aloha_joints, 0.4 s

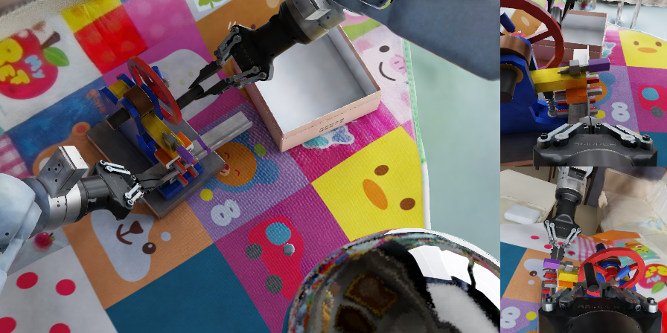R joints 6 43 -44 79 38 7 -59, 530 -37 200, 2 86 -51, 95 15 29, 18. L joints 8 -33 38 -101 -39 27 41, 457 66 100, 15 -69 -71, -98 -21 0, 3. Camera 33 93 1113, 35 -15 -92, -40 -92 0
[0.147, -0.572, 0.665, -1.756, -0.677, 0.473, 0.717, 0.03, 0.112, 0.743, -0.763, 1.376, 0.668, 0.121, -1.034, 0.18]

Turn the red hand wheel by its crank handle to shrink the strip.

[0.127, -0.567, 0.692, -1.757, -0.693, 0.467, 0.707, 0.00, 0.184, 0.827, -0.748, 1.266, 0.684, 0.098, -1.087, 0.00]
